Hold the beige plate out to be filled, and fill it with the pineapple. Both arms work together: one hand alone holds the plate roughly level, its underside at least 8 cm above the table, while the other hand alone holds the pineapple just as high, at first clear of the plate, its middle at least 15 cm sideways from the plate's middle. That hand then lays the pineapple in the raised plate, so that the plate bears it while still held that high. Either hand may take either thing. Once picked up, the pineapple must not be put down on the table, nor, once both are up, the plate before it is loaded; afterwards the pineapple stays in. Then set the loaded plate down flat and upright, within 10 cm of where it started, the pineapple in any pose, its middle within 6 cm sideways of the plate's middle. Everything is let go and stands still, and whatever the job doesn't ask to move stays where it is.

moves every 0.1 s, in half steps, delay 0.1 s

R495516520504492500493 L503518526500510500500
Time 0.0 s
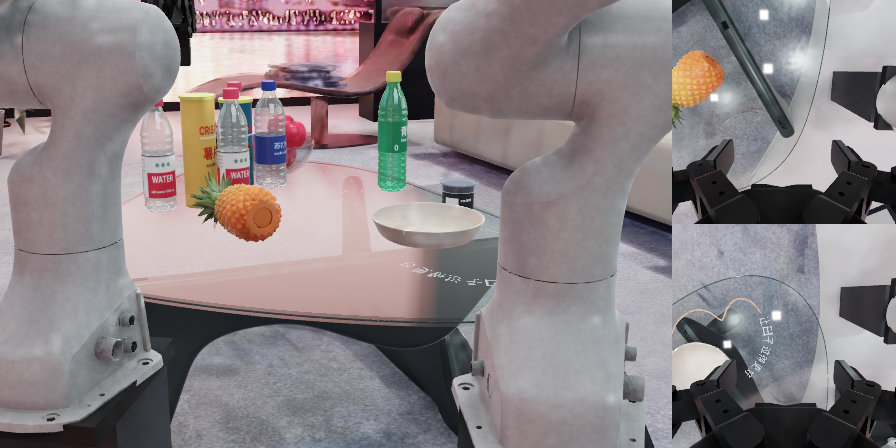C516 R565525513497600501480501402085e546442396 L442527532500600498484498401085e423441418

R490534540510486500493 L506534552500518500500
R483560569516476503485 L508558590500532500494
R474586587520468503490 L508580619498540500494
R467602597520462505482 L509594639496546500493
R467610599522460505489 L509600649494548502500
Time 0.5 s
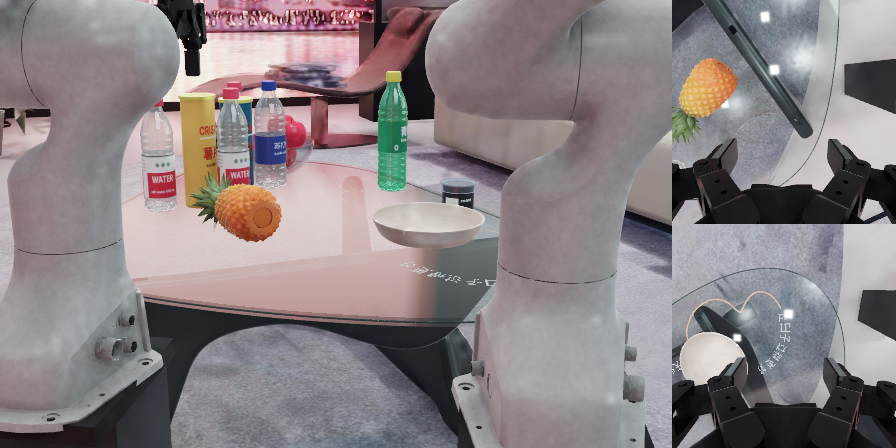C516 R563532525498599511493511401066e549439404 L443534544501600501468501405078e424438431

R467614597522460507480 L509602653496548502495
R470616593522460505488 L511602655496548504500
R472620585522458505481 L511600655496548502493
R474624581524458503490 L511600655498550502500
R477630573524458503492 L511598657498550502494
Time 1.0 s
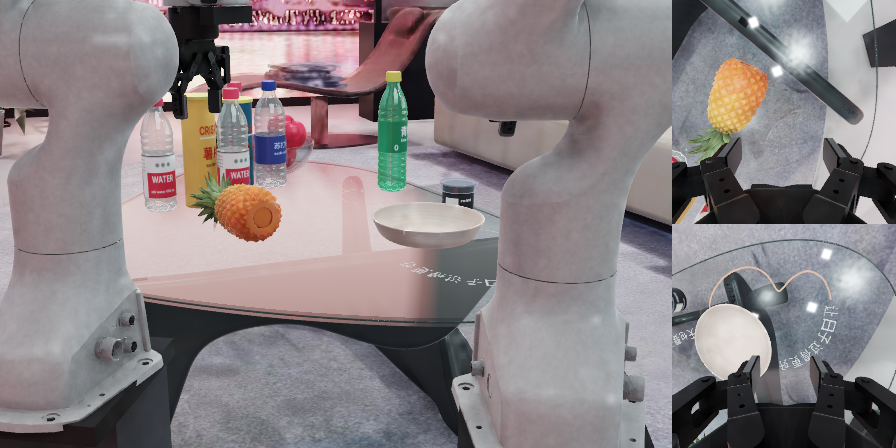C516 R557551542489596525517527405039e553434425 L445550568500600500442500418069e429435462

R481636565524460501500 L513600655498548500500
R487642557524460499500 L515602653498548500494
R494628552522462495500e440534675 L515608651500548498500
R496608548520468493500e439536649 L511582613500536498500
R496602546520470493500e443542639 L506584582500522498500
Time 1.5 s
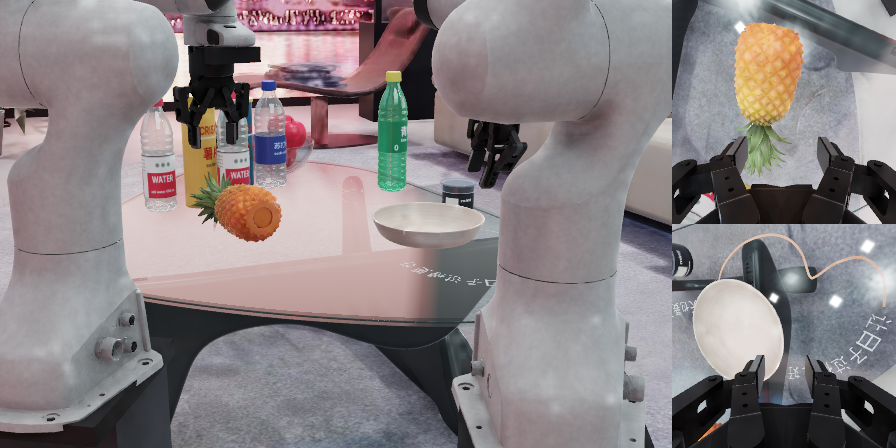C516 R553571549479592534533539414037e552436449 L447566591499600500421499438062e434442488

R496602542520470493500e450548632 L503586556500512498500
R498580534514478493500e463540600 L504562538500506496500
R497556526508484494500 L503542526
R497530522504490498500 L503520520
R495512518502494500500 L503508518
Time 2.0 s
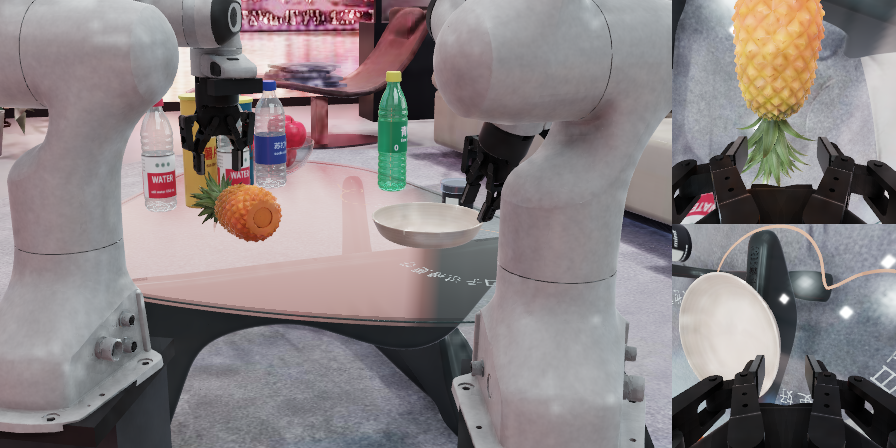C516 R553583553479590538544544422037e546441464 L447577596499600498419498442062e437448499

R495504512 L505502516
R496502508 L505504514
R496504504 L504506510
R496504502 L502508506
R498504502 L502508504
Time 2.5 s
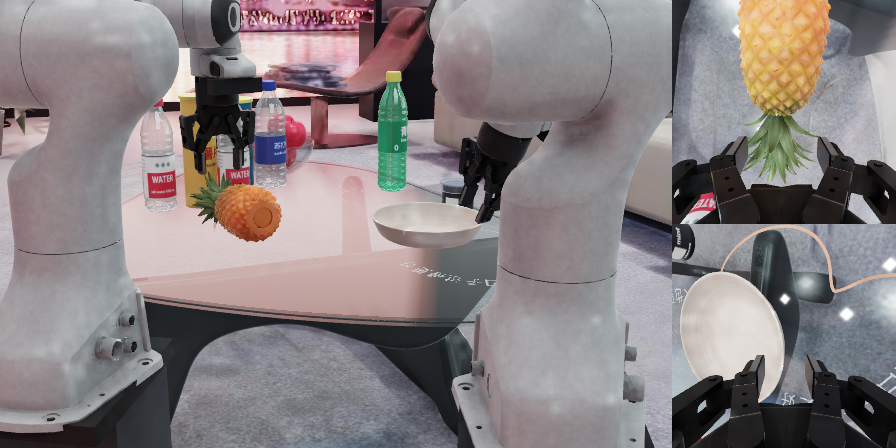C516 R553583554478590539545545423037e545441466 L447576598500600499418500442062e436449500

L502504502
hold
hold
hold
hold
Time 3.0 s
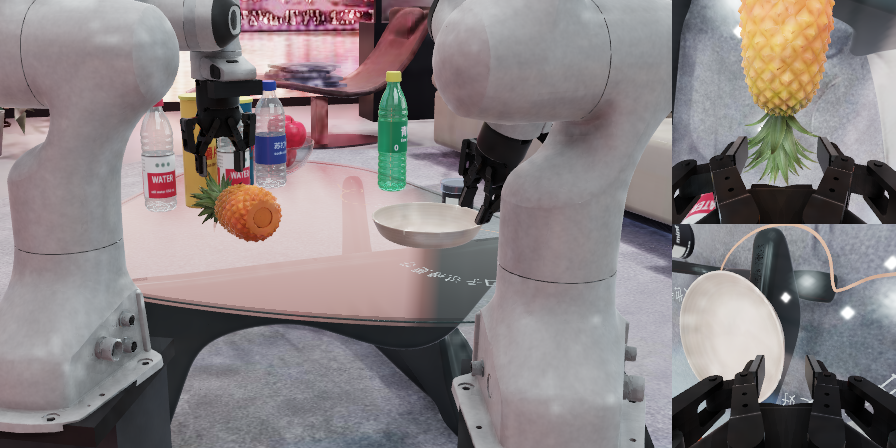C516 R553584554477589539545545423037e545442467 L447577599501600500418500442062e437450501

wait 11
R494520510 L504522498500508500500
R487542519 L508546498500516500500
R483560529 L508568500500516500500
R482574533 L508584500500512500500
R487570531 L506580502500506500500
R491560528 L504568504
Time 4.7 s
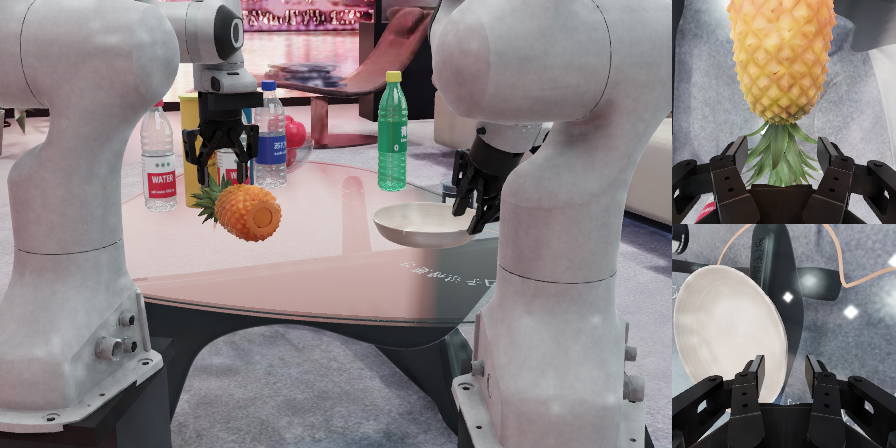C516 R550591557477589539544546423037e543446473 L448585598500600499415500447062e437452504

R495542522 L502546506
R497528518 L502530508
R499514512 L502518510
R500508508 L502512510
R498504506 L502510510
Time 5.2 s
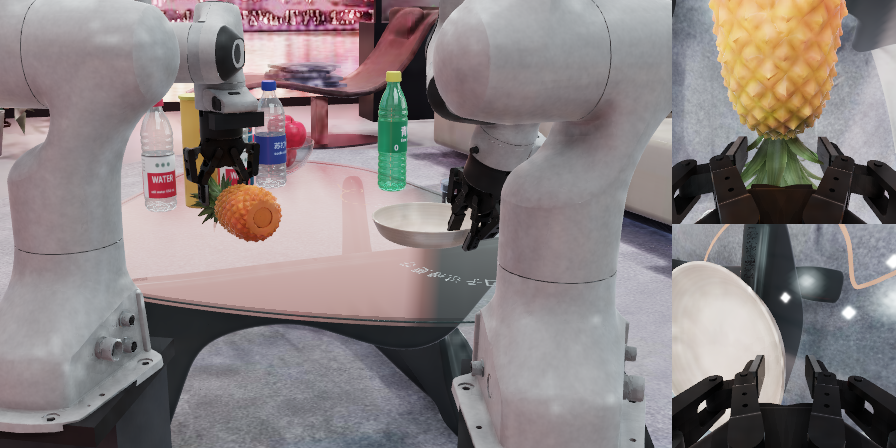C516 R549596560478589539545545422037e540450479 L448590597500600499415499447062e438455507

R498504504 L504510510
R498502502500498500463 L504510510502502500460
R500502500500498500463 L504508508502502500460
R500502500500498500467 L502506506502502500460
R500502500500500500476 L500504506500502500460
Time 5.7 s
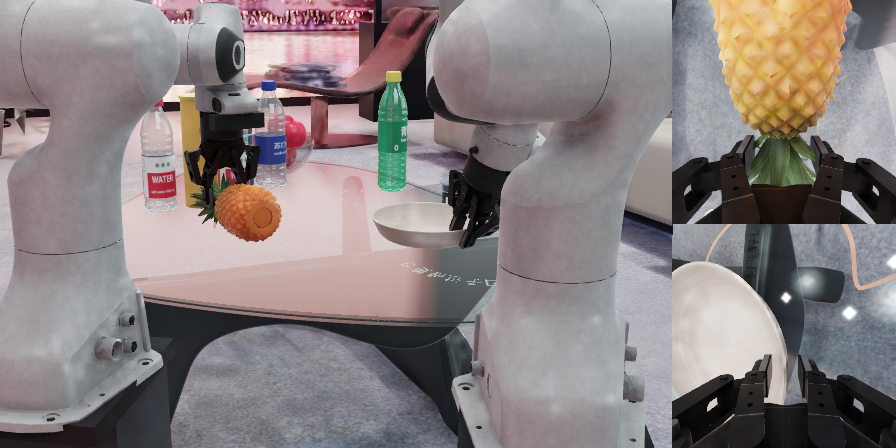C516 R549596560477589539545545423016e540450479 L449591598500600500415500448041e438455507

R500502500500500500484 L498502504500502500460
R500502500500500500493 L498500502500500500468
R500488500500500500494 L500478500500500500476
R500478500500500500494 L500460498500500500478
R500462500500500500494 L500430498500500500478
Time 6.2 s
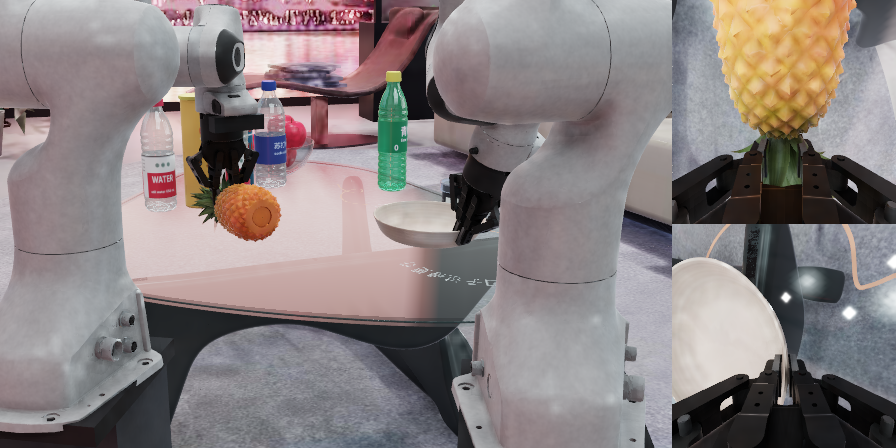C516 R549596560477589539545545423006e540450479 L449591599501600500414501448022e437455507

R500448500 L500404494498500502478
R500438498 L499390486
R502414494 L497364482
R505396488 L495348478
R505384484 L493336476
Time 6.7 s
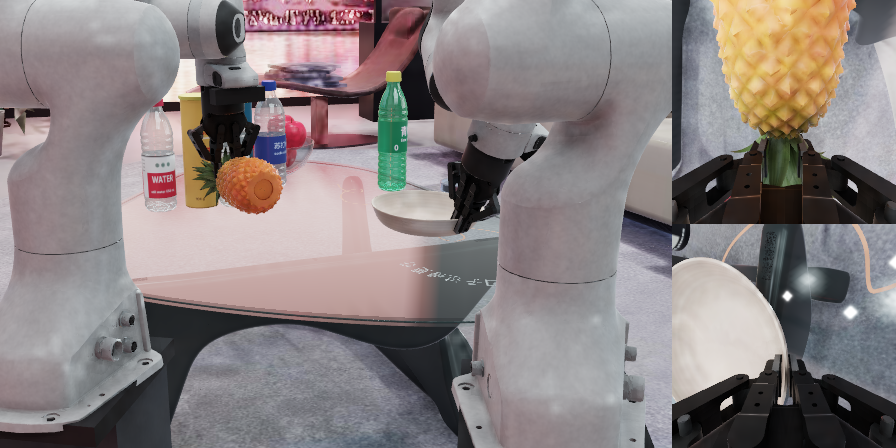C516 R548589563477589538546545423006e542447474 L450575602501600501414502449022e436450501

R505376480 L493330474
R501390476 L491348474
R499406474 L491368474
R497436472 L491416474496496504490
R497460474 L491454474496496504490
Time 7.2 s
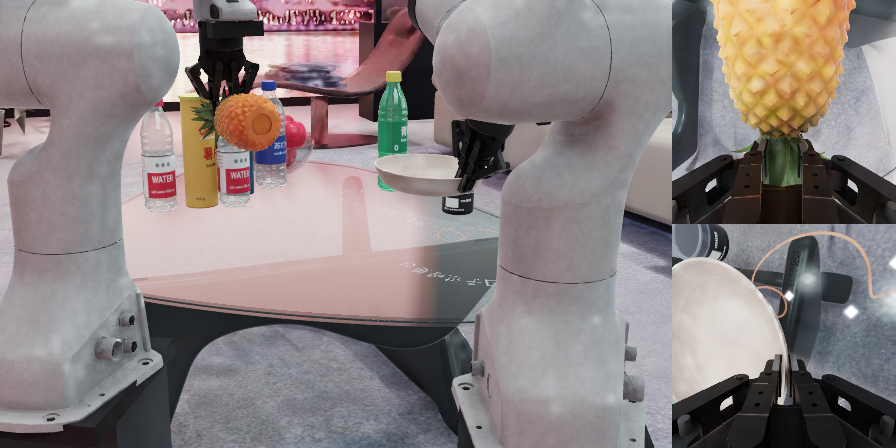C516 R549573563476589539546546424006e546440463 L450549602502600502414503450022e434443491

R497476478 L491482476494496504490
R499484482 L491494476494496504490
R499484484 L491494476494496504490
R499484488 L491494478494496504490
R498486492 L493492480496496504490
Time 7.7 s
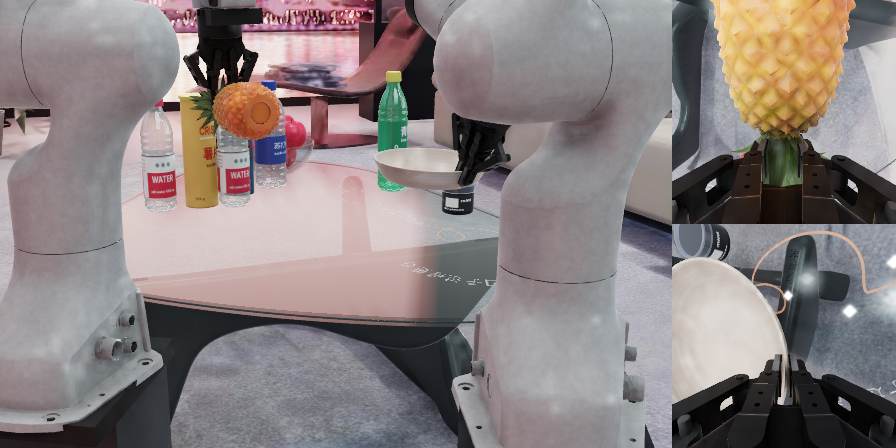C516 R549571561477590538545545423006e547438459 L449548600501600500414501449022e434442489

R500490496 L495492484
R502494498 L497490488
L498492492
R502502502 L500496494
R502504504 L500500496
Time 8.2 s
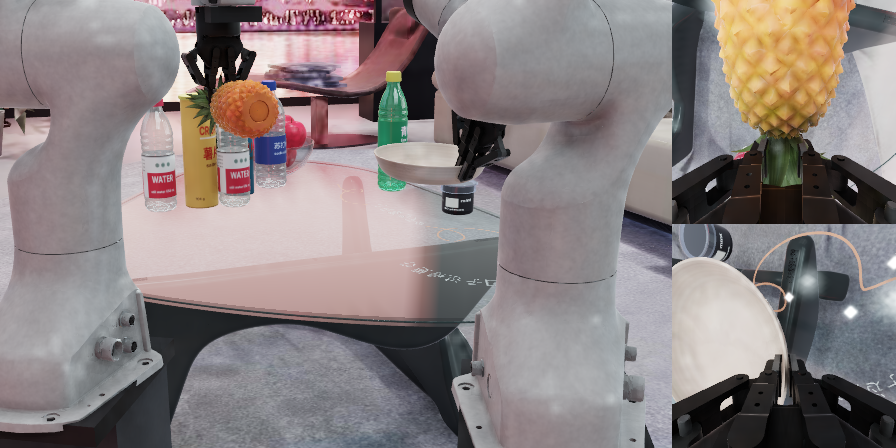C516 R549570560477589539545545423006e548438457 L448547599500600500414500448022e434442488

R500504504
R500504504
R500504504
R500504504 L502502504
R500504504 L502500504
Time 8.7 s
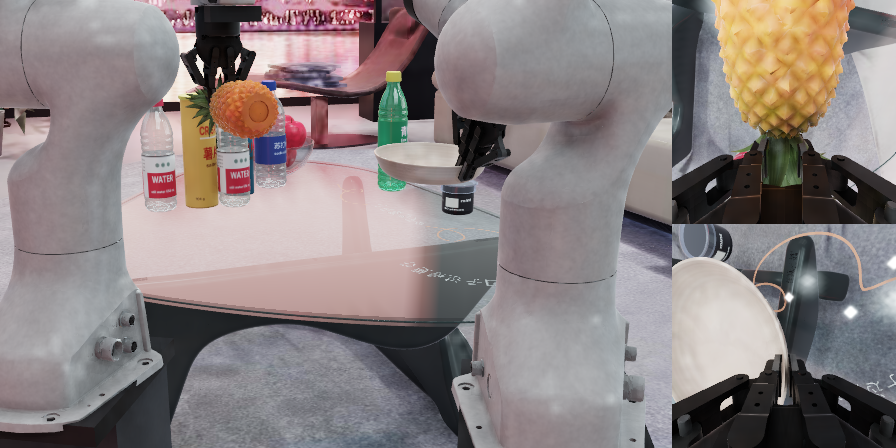C516 R549570560477589539545545423006e548438457 L448547598500600499414500448022e434442487

R500504504 L502500504
R500504504 L500500504
R500504504 L500500504
R500504504 L500500504
R500502504 L500500504
R500500504 L502500504
R500500504 L502500504
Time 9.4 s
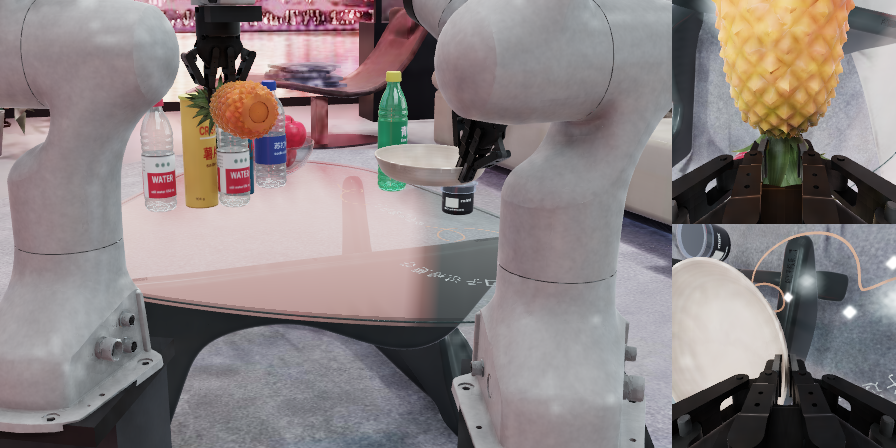C516 R549570560478589539545545423006e548438457 L449547598500600499414500448022e434442487

L502500504
L502500504
L502500504
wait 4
L530502507500510500490
L559502515500518500490
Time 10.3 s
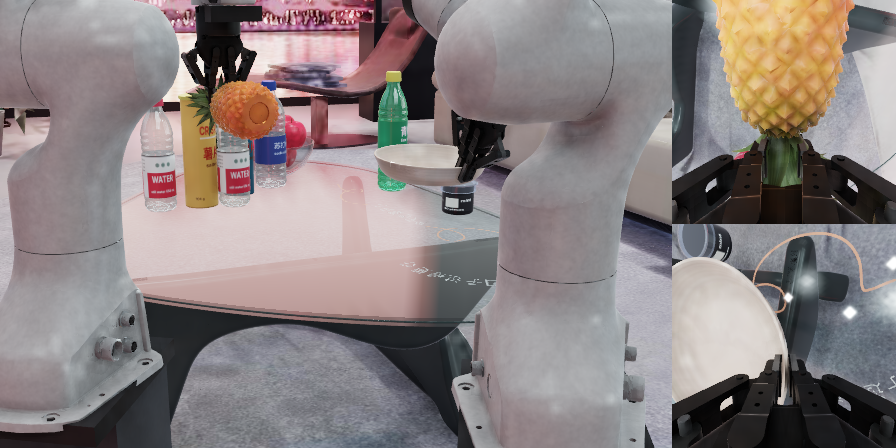C516 R549570560478589539545545423006e548438458 L449547598500600500414500449022e434442488

L559502515500518500490
L575504522498524500490
L579506524498528500490
L587506528496532500490
L569506523496528500490
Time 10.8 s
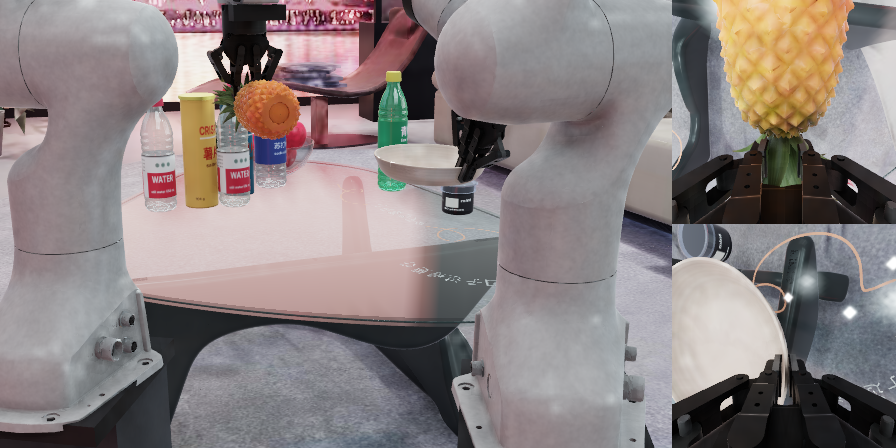C516 R549570560478589539545545423006e548438458 L465547601500600502408501461022e438443490

L571506523496528500490
L573506521494530502490
L583504522494534502490
L569504517492528502490
L573504515492528502490
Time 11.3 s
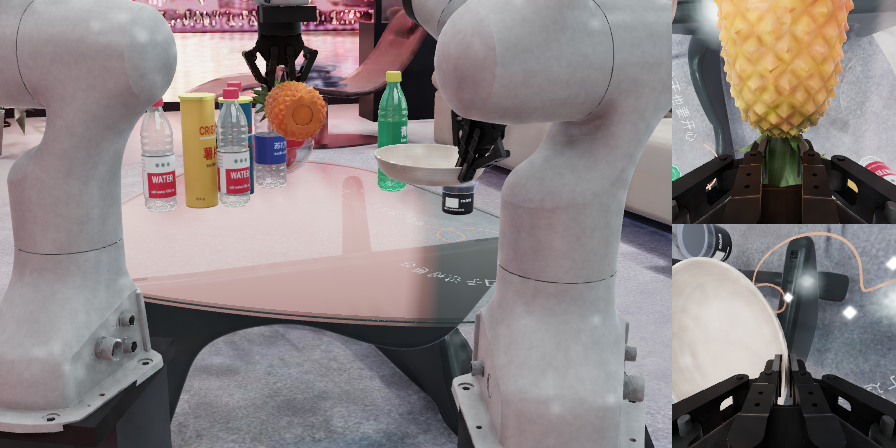C516 R549570560478589539545545423006e548438458 L479547604501600503403501476022e442447495

L575504514494530502490
L585504514494534502490
L570504511494528502490
L574504507492530502490
L578504506492530502490
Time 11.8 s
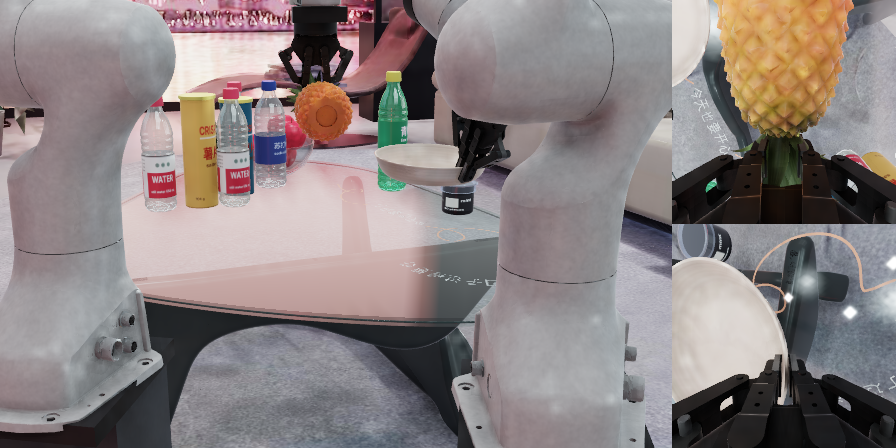C516 R549570560478589539545545423006e548438458 L492547606501600503401501489022e446450498

L586502504494534502490
L570502503494528502490
L574502497494530502490
L576502494494530502490
L584502492494534502490
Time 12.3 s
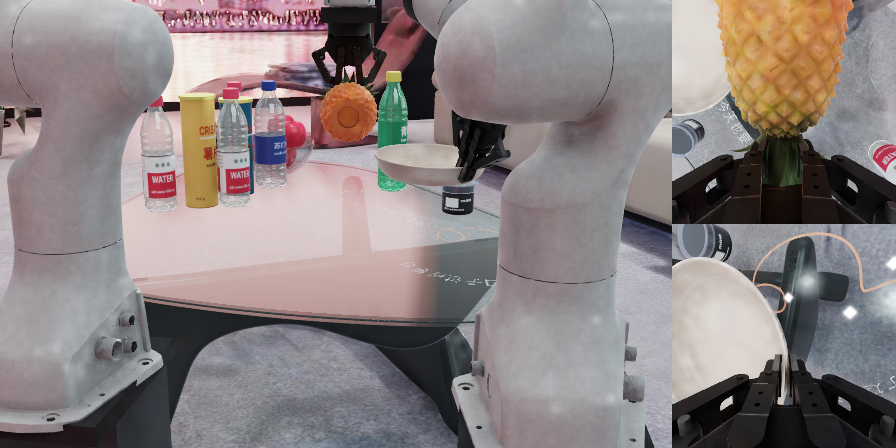C516 R549570560478589539545545423006e548438458 L507547605501600502400501505022e450454502

L568502493494528502490
L573502489494528502490
L575502488494530502490
L583502482494534502490
L569502485494528502490
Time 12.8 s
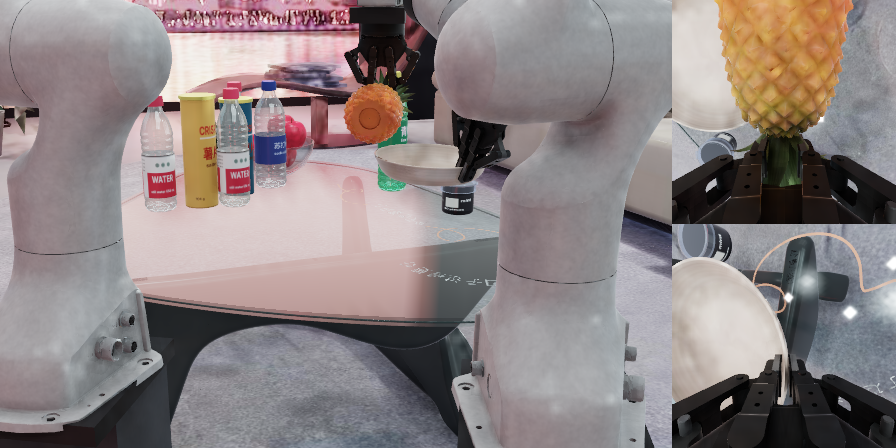C516 R549570560478589539545545423006e548438458 L522547602501600502402500521022e455457503

L573502483494528502490
L575502484494530502490
L583502482494534502490
L567502485494528502490
L567518485494528502490
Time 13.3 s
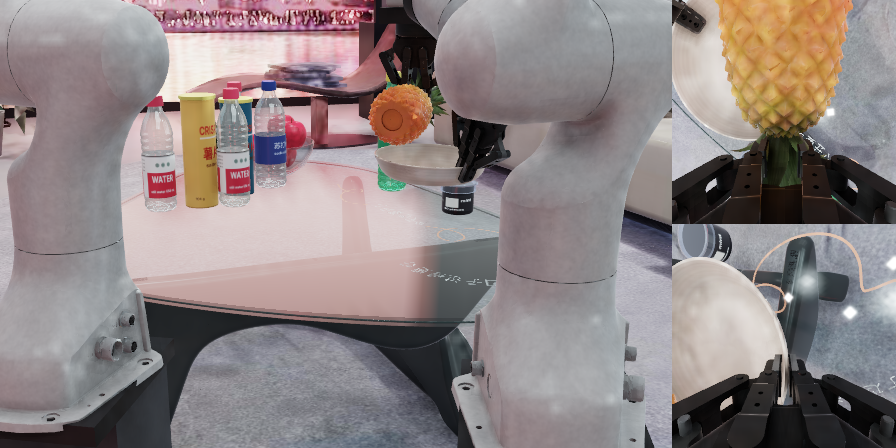C516 R549570560478589539545545423006e548438458 L538547597501600502407500538022e461462505

L567534487494530502490
L557538491494528502490
L544558494494520502490
L530574497494514502490
L516568503496508502490
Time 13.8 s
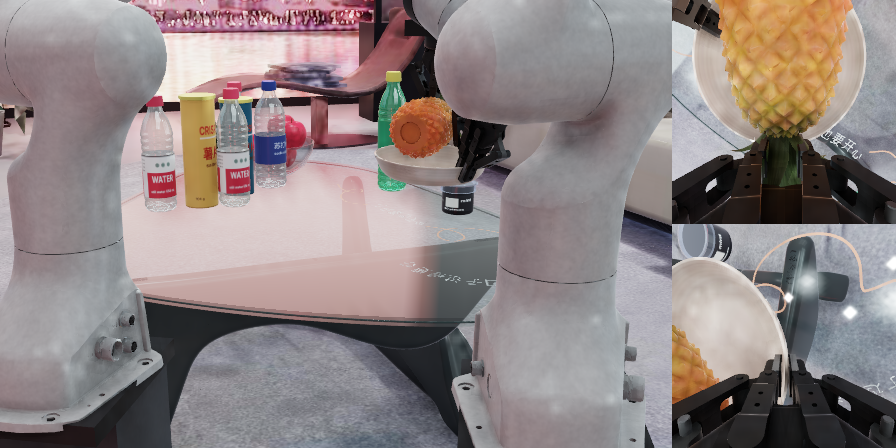C516 R549570560478589539545545423006e548438458 L546556594499600501412499547022e466468507

L510556508496506500490
L508536510498506498490
L506518510
L506508510
L506506510
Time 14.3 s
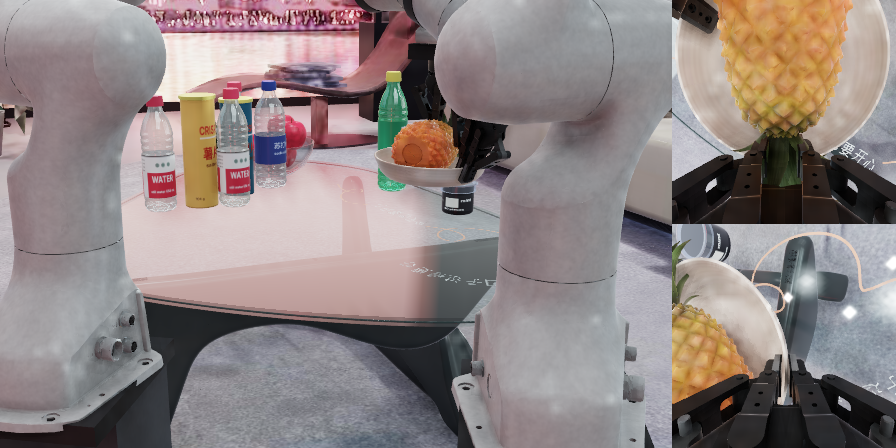C516 R549571560478589539545545423006e548438458 L547562594499600500412499548022e467471509

L506506508
L504506508
L504506508500506498531
L504504508500506498531
L504504508498504498531
L504504506498502498522
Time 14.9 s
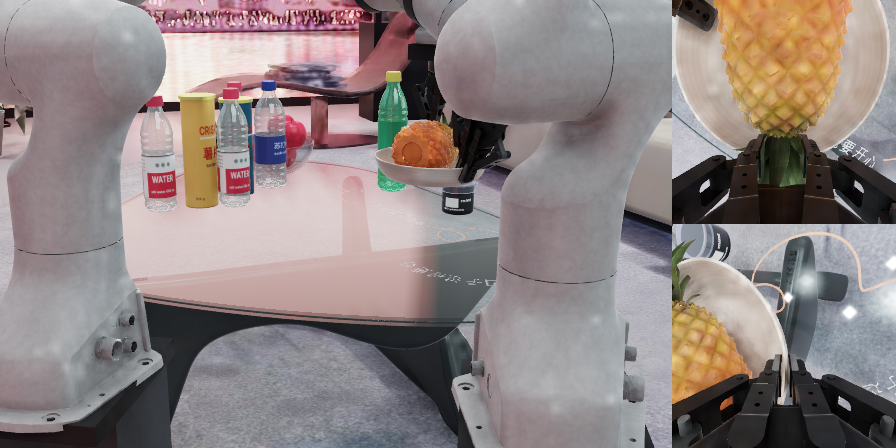C516 R549571560478589539545545423006e548438458 L547562595499600500413499549038e467471509

L504476502498502498517
L502446500498500500509
L498418502498500500508
L492398504498500502506
L486400501
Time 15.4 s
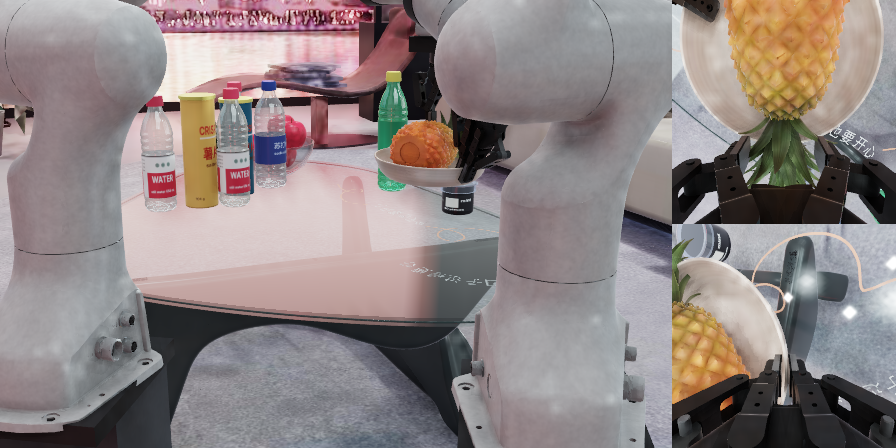C516 R549571560478589539545545423006e548438458 L548554598501600502413501550061e467472510

L475416523496500504516
L468438543496500504516
L465458552494500504513
L469478561494500502513
L473492565496500502508
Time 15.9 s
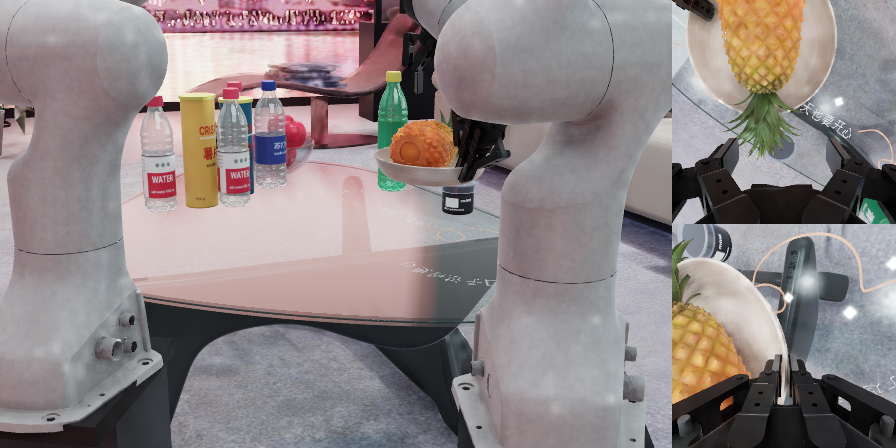C516 R549570560478589539545545423006e548438458 L543543606501600501413500550079e467475512

R500528500 L486500545496500502506
R500556500 L497500524
R500586500 L506498504
R504610504 L508494492
R508606508 L509490486
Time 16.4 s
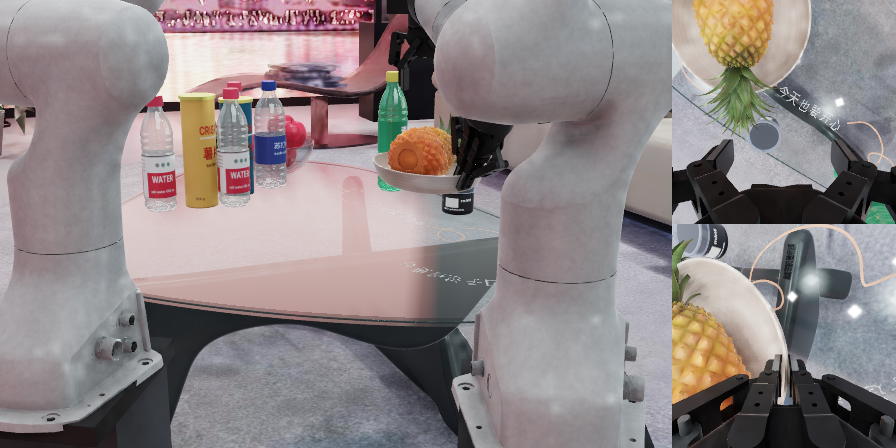C516 R548577559476588541544547423006e546440462 L540544614502600500413502550085e468483516

R507608512 L507488484
R507606514 L505488488
R505590514 L502494494
R507576514
R507556512 L496504502
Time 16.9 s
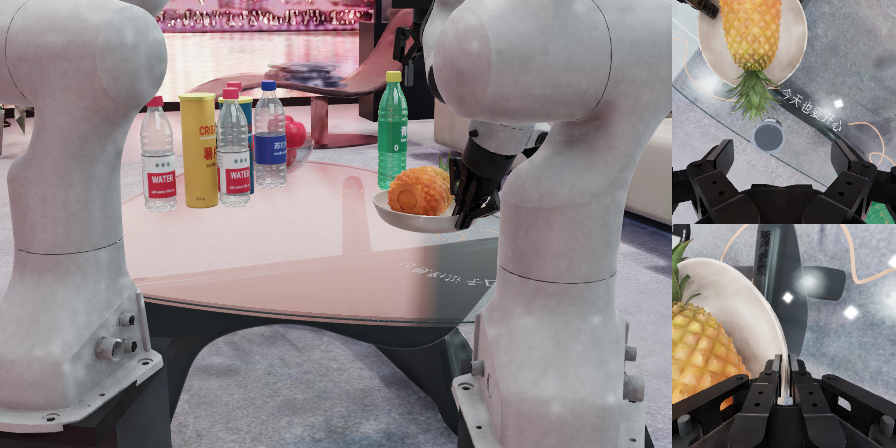C516 R548592559477589539544545423006e542447474 L542542612500600500414500550085e469484516

R506540510 L496506502
R504526508 L498504500
R502520506
R502514504500498500520
R504512502500498500520
